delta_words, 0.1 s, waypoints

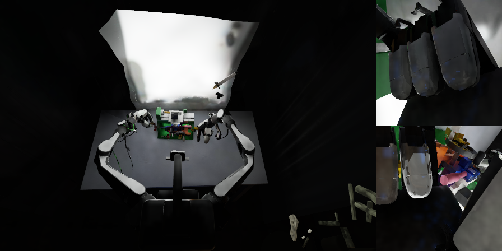R 123 1168 570, -60 21 -77, 35 -80 -49, 89, tips 34 133 70, 39 17 79, 26 76 4, 40 74 -8, 53 73 -26. L -227 1209 720, 94 33 -8, 3 16 99, 14, tips 37 -93 69, 36 -52 70, 20 -73 12, 33 -72 -2, 47 -71 -16. Camera 1301, 2 86 51, 100 -2 0

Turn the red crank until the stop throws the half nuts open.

R right 0 tipleft 1 open 4t500498500m500500500 L left 2 up 3 near 9 tipaway 0 close 14
